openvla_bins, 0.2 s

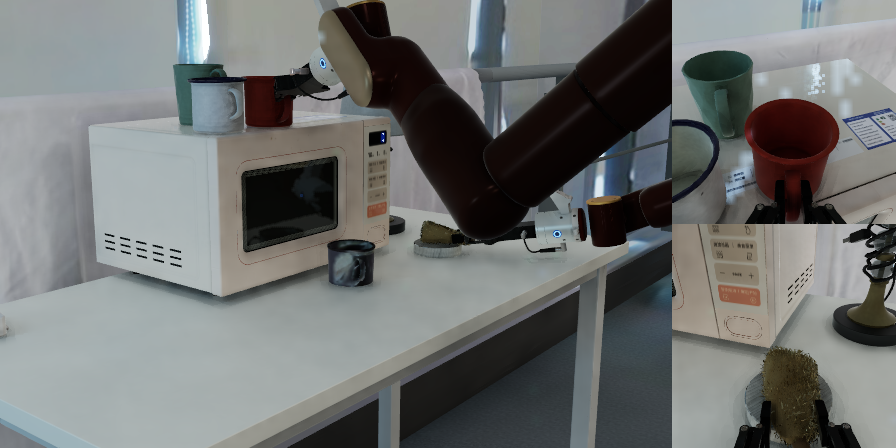R 238 23 1632, -92 10 37, 35 -21 91, 38. L -83 -209 1388, -48 16 86, 86 -10 50, 14. Camera 407, 0 -98 -21

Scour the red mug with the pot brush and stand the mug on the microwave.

128 128 128 128 128 128 234 129 129 128 128 128 127 143
